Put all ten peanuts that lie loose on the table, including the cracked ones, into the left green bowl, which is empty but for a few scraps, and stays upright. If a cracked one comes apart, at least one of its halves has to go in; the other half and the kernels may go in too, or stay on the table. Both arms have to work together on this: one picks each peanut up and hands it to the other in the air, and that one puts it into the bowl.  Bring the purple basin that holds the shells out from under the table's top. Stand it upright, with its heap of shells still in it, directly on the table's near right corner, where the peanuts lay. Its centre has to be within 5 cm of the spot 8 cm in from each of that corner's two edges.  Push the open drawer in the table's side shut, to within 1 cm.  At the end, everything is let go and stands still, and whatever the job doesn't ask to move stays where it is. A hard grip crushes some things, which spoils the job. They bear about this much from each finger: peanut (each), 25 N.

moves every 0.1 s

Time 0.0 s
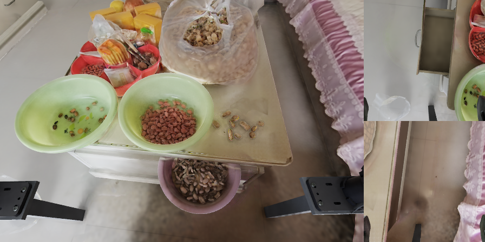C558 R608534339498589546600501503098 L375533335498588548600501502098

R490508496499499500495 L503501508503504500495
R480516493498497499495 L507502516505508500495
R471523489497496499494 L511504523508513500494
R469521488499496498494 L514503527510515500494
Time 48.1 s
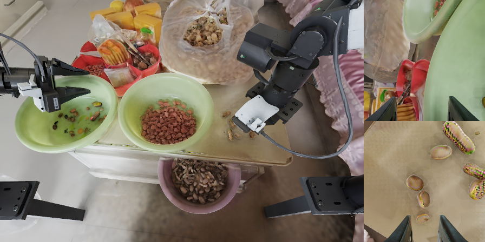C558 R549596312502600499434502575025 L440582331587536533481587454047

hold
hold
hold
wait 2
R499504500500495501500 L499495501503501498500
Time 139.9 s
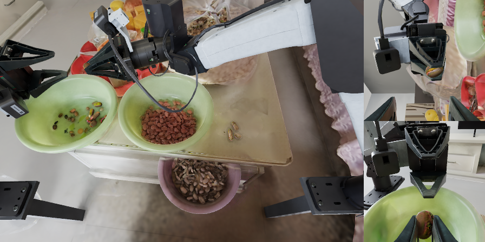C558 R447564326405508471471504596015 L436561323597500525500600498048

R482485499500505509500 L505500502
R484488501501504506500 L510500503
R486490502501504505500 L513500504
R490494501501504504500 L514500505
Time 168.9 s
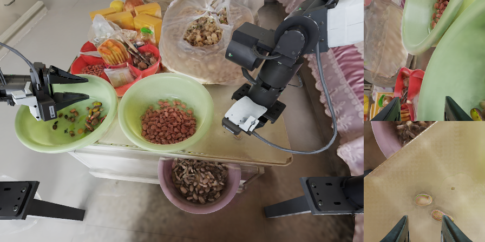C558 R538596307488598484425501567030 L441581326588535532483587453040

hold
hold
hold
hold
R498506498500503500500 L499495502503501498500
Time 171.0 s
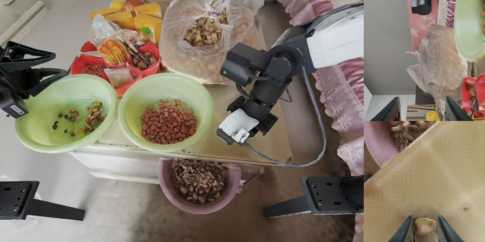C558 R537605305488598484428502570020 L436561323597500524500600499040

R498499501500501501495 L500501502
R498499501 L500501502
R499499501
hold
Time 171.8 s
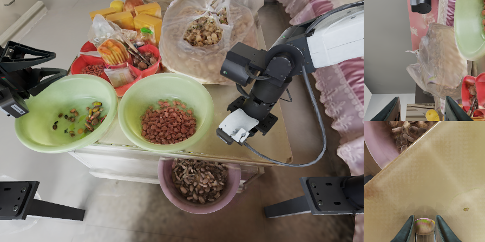C558 R537605305488598484429503570019 L436561324597500525500600499040

R499472502
R499471502
R500474501
R502479500
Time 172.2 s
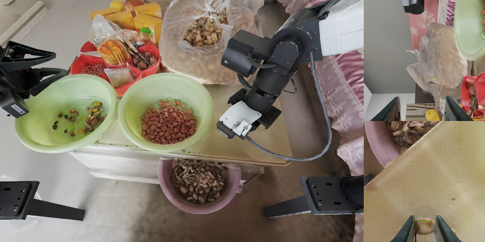C558 R536599306487598484429502570019 L436561324597500525500600499040

R503481499
R502482500
R501481501
R500481502
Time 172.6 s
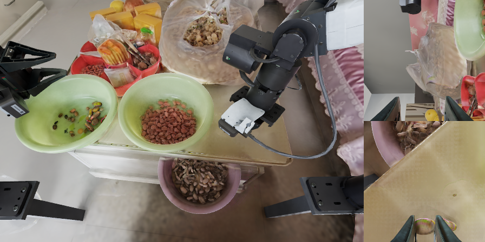C558 R537596305488598483429503570019 L436561324597501525500600498040

R500483502
R500486502
R500488502
R500490502
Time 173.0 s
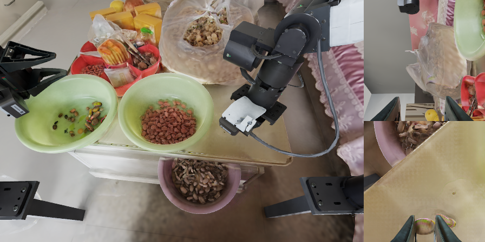C558 R537595305489598483429504570019 L436561324597501525500600498040

R499490502
R499491503
R500494502
R501498501
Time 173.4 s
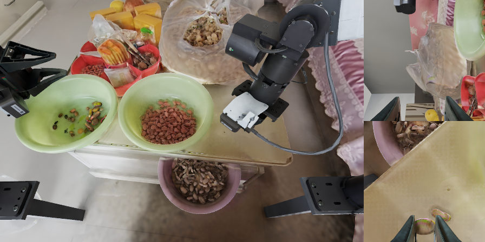C558 R537592306487598484429502570019 L436561324597501525500600498040

hold
hold
hold
hold
R497488501499500501500
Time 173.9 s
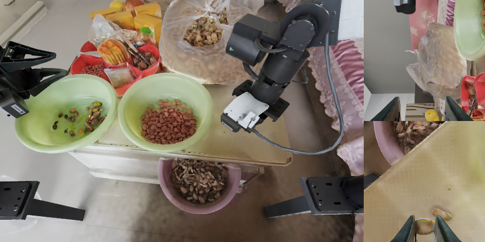C558 R537592306487598484429502570019 L436561324597501525500600498040

R495474503499501503500
R485464506496503507500
R479462507494504510500
R477465505491504511500
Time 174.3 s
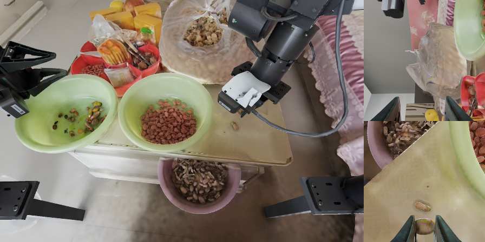C558 R531580310477596484431495572019 L436561324597501525500600498040

R472473504489505511500
R467481505487505511500
R464487506487505510500
R461490507486506511500
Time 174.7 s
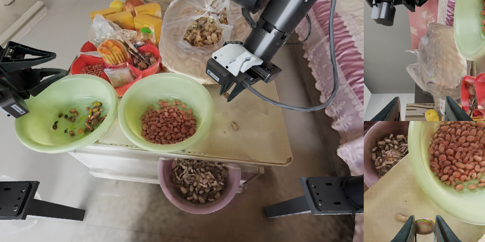C558 R521571313464591478434492575019 L436561324597501525500600498040

R459490508487506512500
R459491509487506512500
R456492511487507514500
R453493512487507515500
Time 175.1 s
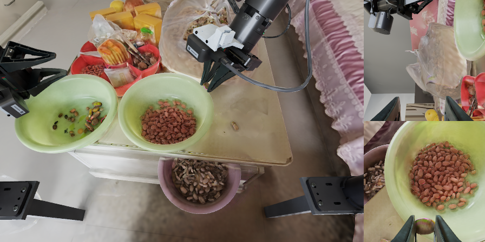C558 R510567316452583471439492579019 L436561324597501525500600498040

R454495512488507514500
R451495513488507515500
R449495513488507516500
R453495511489506515500
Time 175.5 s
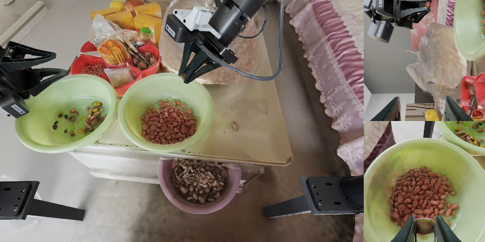C558 R498564320439573468446492584019 L436561324597501525500600498040

R451495511489506517500
R448495511489507518500
R452496509490506516500
R449497508489505517500
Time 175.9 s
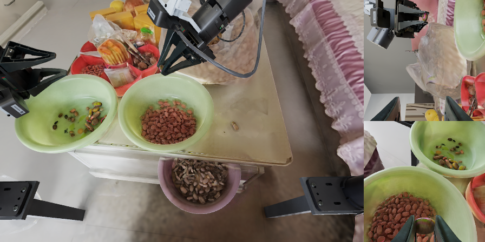C558 R487562323427560467453492588019 L436561324597501525500600498040

R447498508488505518500
R454500507490504516500
R452501507489505517500
R450501506488506519500
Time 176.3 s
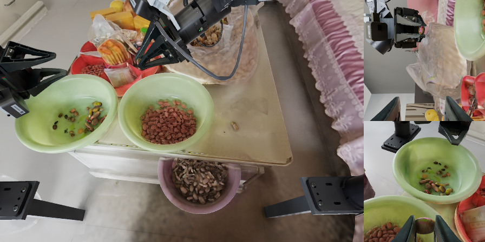C558 R475560326417545467460493591019 L436561324597501525500600498040

R458503504490505515500
R456504503490505517500
R453501503489506519500
R449500502488507523500
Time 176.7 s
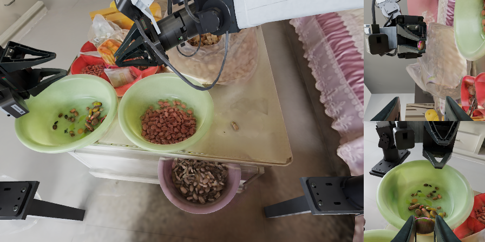C558 R463560327409528469466496594018 L436561324597501525500600498040

R447501500487507524500
R462500500490506518500
R466496500493506516500
R469490501496507514500
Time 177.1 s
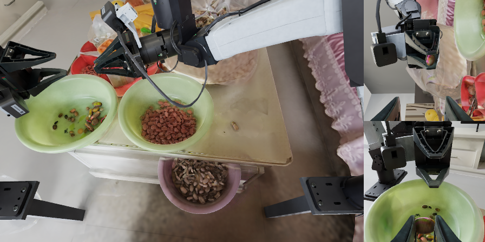C558 R452563326405513470470503595018 L436561324597501525500600498040

R467489501497507514500
R474495499498505510500
R479500499498504507500 L504500501
R482502501499504505500 L509500502
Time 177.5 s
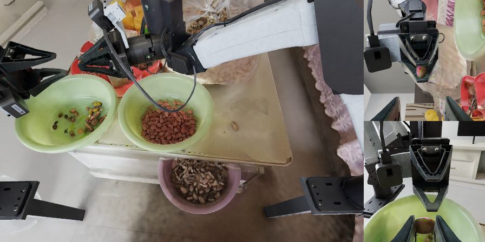C558 R446560325404505471471503596018 L436561324597501525500600498040

R485502503500504504500 L512499504
R488504501500504503500 L512497505
R491507501499503502500 L510495507
R492508501499503502500 L509493508503498500500
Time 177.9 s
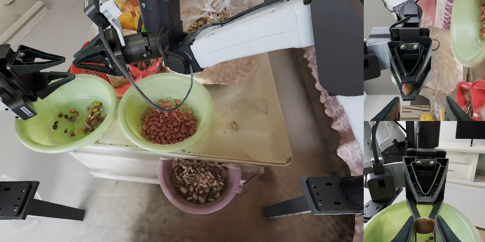C558 R444559325404504472472502596018 L440563323597502524499600495040

R492508501499503502500 L509492508504499499500
R492508501500503502500 L510491508504499499500
R493507500500502502500 L507492508504499499500
R496503500 L505489507505499499500
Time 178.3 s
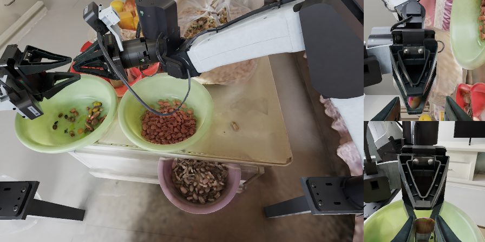C558 R443562325404504474474503596018 L442564324597502524499600495040

R498498501 L502489506505499499500
R500494502 L502489505504499499500
R500496501 L502490504504499499500
L502490504504500499500
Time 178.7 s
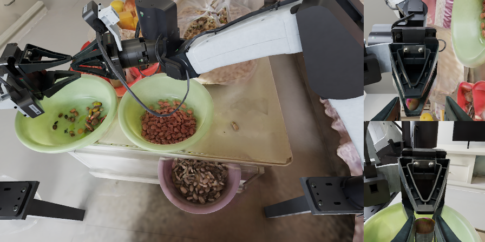C558 R442560325403502474474502597018 L442563325597502525499600496040

L502491503504500499500
L501493502503500499500
L501496500
hold
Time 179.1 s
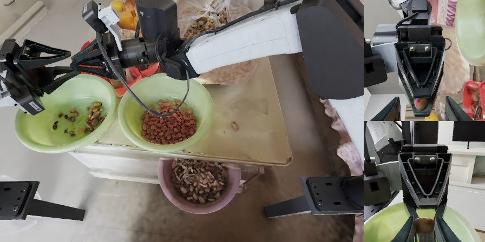C558 R442560325403502474474502597018 L443561325597501525500600498040

hold
hold
L500499500500500500495
L501499499500500500495
L501499499500500500494
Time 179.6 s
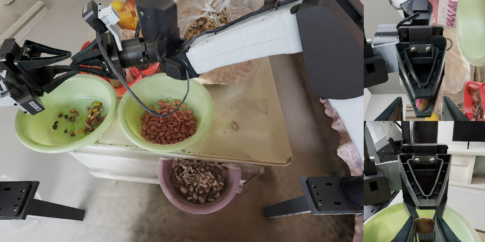C558 R442560325403502474474502597018 L443561325597500525500600499036

L501500499500500500494
L500501500499500500494
L500501500499500501494
L500501500499500501494
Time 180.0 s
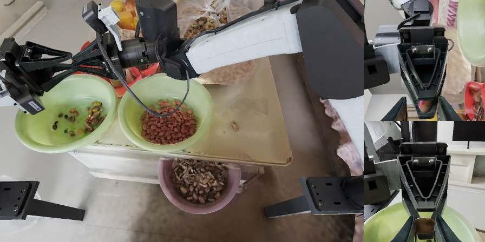C558 R442561325403502474474502597018 L443560325597500525500600499027

L500501500499500501494
L500503500500500500494
L500503500500500500494
L500503500500500500494
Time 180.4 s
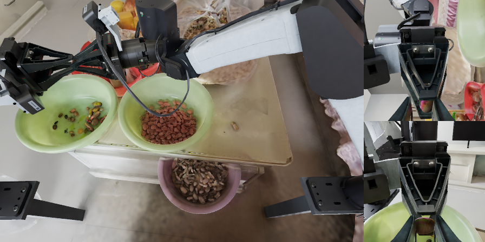C558 R442561325403502474474502597018 L443560325597501525500600498019

L500502500500500500494
L500501500501500500494
L500500500501500500494
L500500499501500500495
